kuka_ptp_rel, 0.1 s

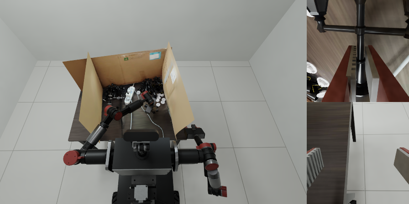R joints 66 -70 -71 -136 28 65 2, 310 -386 70, 77 4 -63, 2 -100 -3, 70. L joints -15 124 61 -33 38 -59 -119, 495 -45 57, 34 1 -94, -86 42 -30, 8. Camera -166 -39 1324, 49 -2 -87, -1 -100 2

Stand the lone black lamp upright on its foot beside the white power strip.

L: PTP_REL {A1 -1.43, A2 0.18, A3 -0.17, A4 -1.76, A5 1.01, A6 -0.24, A7 4.09}
L: GRIP(1.3)
